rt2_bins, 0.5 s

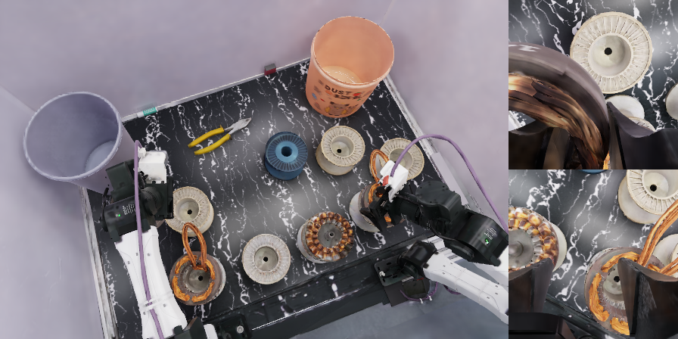R 196 -198 233, 68 38 -63, 50 -87 1, 66. L 359 303 225, 39 -16 -90, -35 -94 2, 34. Camera 122 145 1045, 29 -11 -95, -33 -94 0

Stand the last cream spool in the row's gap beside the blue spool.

0 136 83 131 129 128 105 51 128 128 128 128 128 128 255
